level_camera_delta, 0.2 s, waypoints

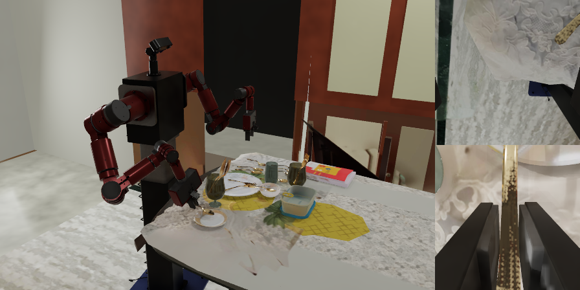R -105 819 1487, 29 93 25, -54 37 -76, 11. L 192 739 2178, 2 100 -1, -31 -1 -95, 78. Camera 859, 0 34 94, 100 0 0

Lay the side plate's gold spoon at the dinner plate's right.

R496491508501500500494
